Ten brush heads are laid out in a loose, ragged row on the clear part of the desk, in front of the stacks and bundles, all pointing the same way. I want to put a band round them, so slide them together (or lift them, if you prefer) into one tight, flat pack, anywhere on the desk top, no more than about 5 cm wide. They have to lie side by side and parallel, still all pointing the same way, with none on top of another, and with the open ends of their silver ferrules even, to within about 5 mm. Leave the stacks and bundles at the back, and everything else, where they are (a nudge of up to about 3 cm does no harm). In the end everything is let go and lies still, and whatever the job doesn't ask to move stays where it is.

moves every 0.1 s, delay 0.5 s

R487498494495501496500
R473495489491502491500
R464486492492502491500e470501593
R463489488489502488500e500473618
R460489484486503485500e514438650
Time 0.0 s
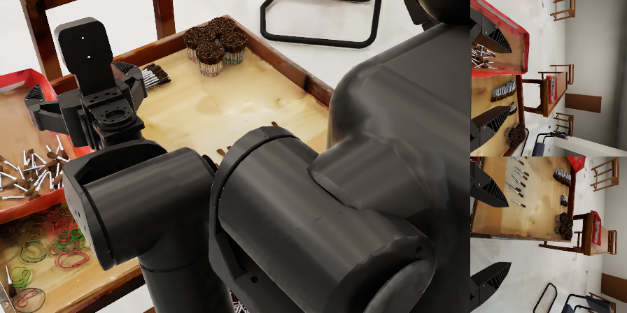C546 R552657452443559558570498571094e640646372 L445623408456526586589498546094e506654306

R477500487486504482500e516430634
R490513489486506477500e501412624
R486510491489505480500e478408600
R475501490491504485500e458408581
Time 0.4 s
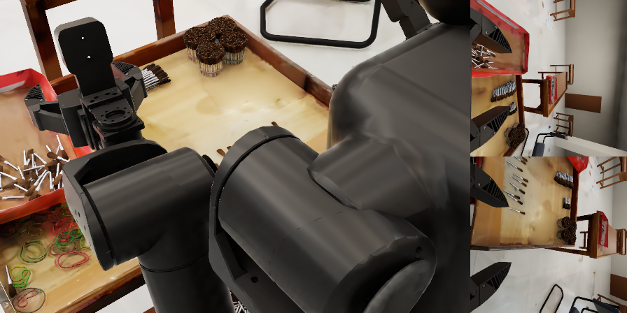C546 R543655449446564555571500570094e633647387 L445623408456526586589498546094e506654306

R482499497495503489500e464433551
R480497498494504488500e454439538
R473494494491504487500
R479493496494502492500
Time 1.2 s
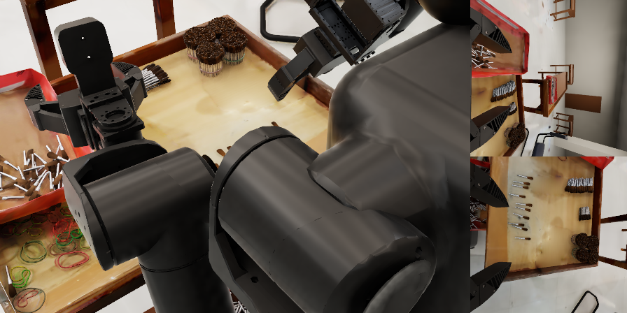C546 R519651436474591532576499565094e615601448 L445623408456526586589498546094e506654306

R488499495492502491500e473481499
R485496497493502492500e472477498
R492497501497502496500
R494499501498502497500
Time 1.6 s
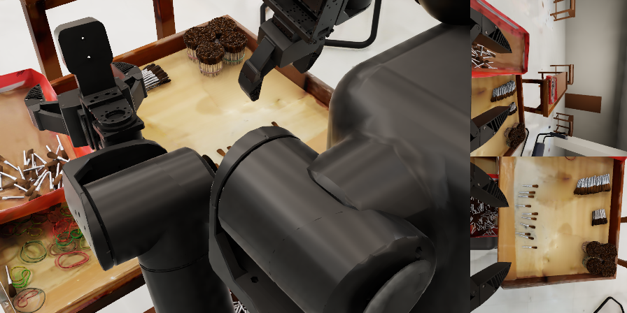C546 R514649434486597522577497563094e601591451 L445623408456526586589498546094e506654306

R494499497496501497500e487485498
R493498498497500497500e487481497
R494498502498501497500
R494499499497501497500
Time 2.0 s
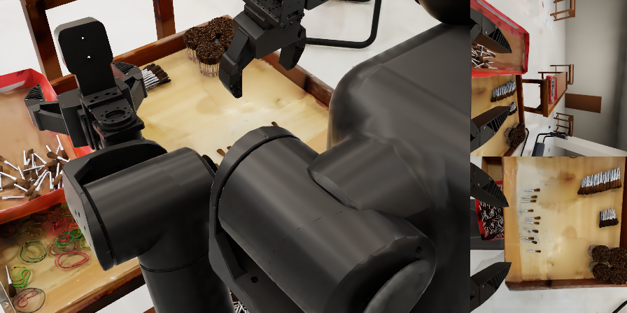C546 R509648432497599513579495562094e591584451 L445623408456526586589498546094e506654306

R495499498497501497500
R495499498498501497500e489494497
R497499499e494494498
hold
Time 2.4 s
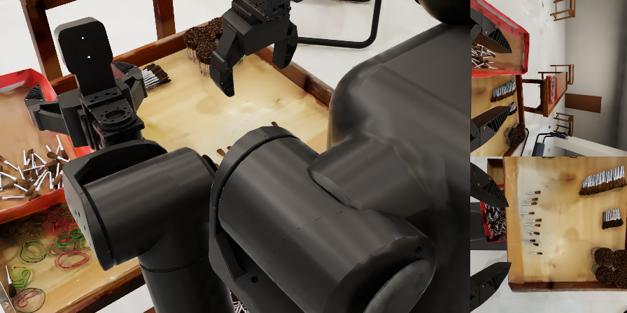C546 R506648431501600508579494561094e587579450 L445623408456526586589498546094e506654306

hold
hold
R496508498
R492515495
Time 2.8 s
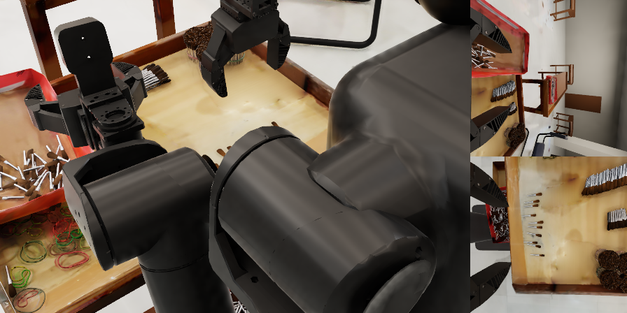C546 R505647430505600504580493560094e583578448 L445623408456526586589498546094e506654306

R488525492
R485530490
R485532489
R491520493
R491520494
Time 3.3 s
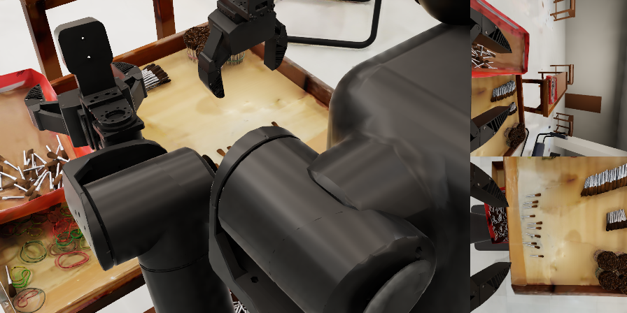C546 R503649430505600504580493560094e581579448 L445623408456526586589498546094e506654306

R486526492500501500500
R485533488
R491521493
R492519494
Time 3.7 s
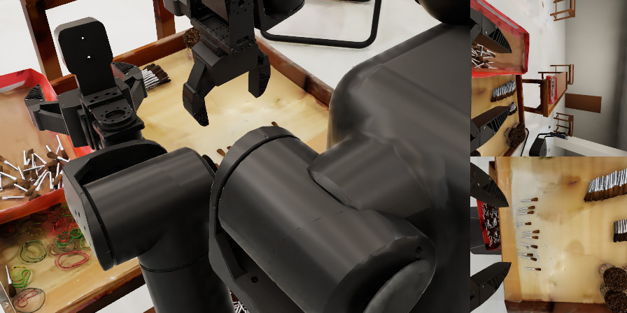C546 R497660426505600504580493560094e574584444 L445623408456526586589498546094e506654306

R489520494e490519490
R491522492500501500500e490521489
R492518493
R493513495
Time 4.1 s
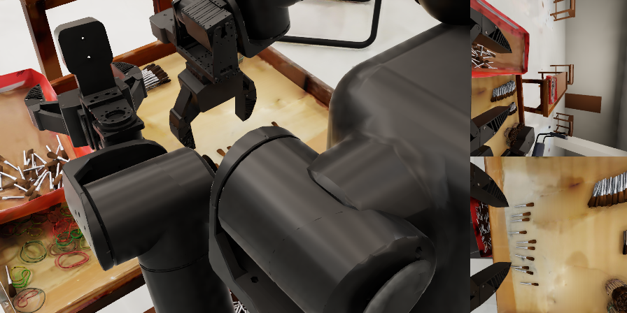C546 R492669423506600504580493559094e568589441 L445623408456526586589498546094e506654306

R495510496
R496509497
R497508497
R498507498
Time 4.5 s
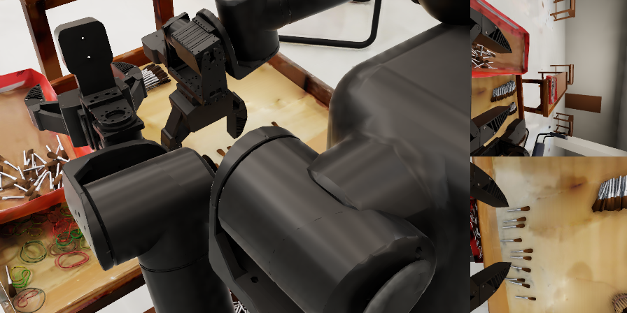C546 R488678420505600504581493558094e564595437 L445623408456526586589498546094e506654306

R497507498
R497507498e497510495
R498507497e498510495
R499504496
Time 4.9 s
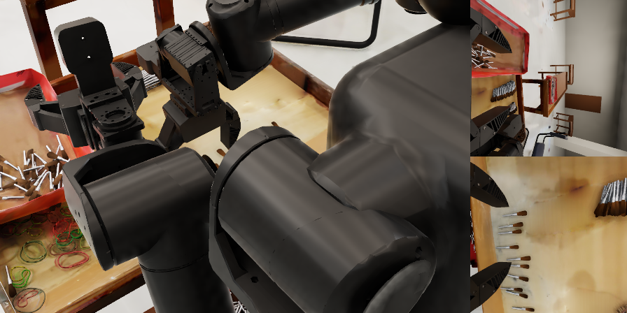C546 R486681419505600504581493558094e562597434 L445623408456526586589498546094e506654306

R499501498
hold
hold
hold
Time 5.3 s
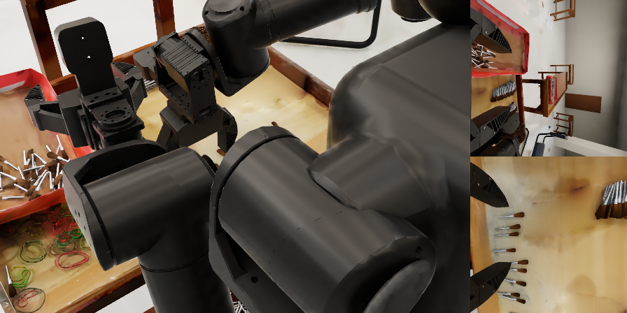C546 R485683419505600505581493558094e561599433 L445623408456526586589498546094e506654306

R500506499
R501511499
R502512499
R502510500
R502506501
R503504502
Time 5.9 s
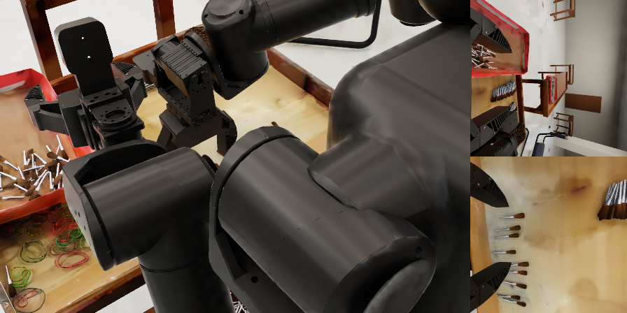C546 R484684418505600504581493558094e560600432 L445623408456526586589498546094e506654306

R507502505501500498500
R512501508502500497500
R517499511502500496500
R521497515503500495500
